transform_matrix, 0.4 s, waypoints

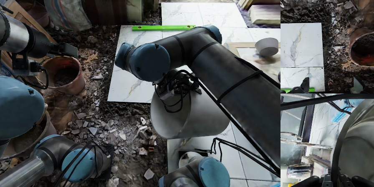R 282 -188 353, -11 -87 -48, -14 49 -86, 8. L 374 317 431, 49 -1 -87, 0 100 -1, 87. Camera 68 9 770, 43 5 -90, 6 -100 -2
right matrix: -0.984 -0.139 -0.113 0.282 0.030 0.494 -0.869 -0.188 0.177 -0.858 -0.482 0.353; gripper: 0.008
left matrix: -0.870 -0.001 0.493 0.374 -0.004 1.000 -0.006 0.317 -0.493 -0.007 -0.870 0.431; gripper: 0.087

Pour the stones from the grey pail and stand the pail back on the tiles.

right matrix: -0.967 0.091 -0.239 0.339 0.199 0.853 -0.483 -0.284 0.160 -0.514 -0.843 0.367; gripper: 0.000
